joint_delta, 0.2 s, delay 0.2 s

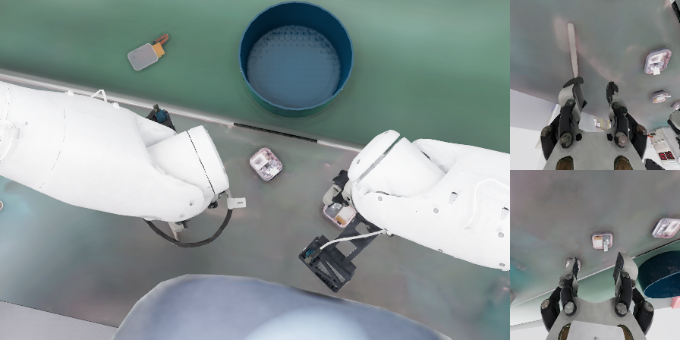R joints 24 -63 -43 -109 -59 -49 22, 337 -109 66, 0 5 -100, 52 86 4, 68. L joints -21 -62 41 -116 -129 41 34, 295 123 62, 2 1 -100, 61 -80 0, 39. Camera 181 8 983, 19 4 -98, 21 -98 0

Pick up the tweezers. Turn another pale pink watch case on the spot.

R525427457520518533474499 L482531539454561495466492
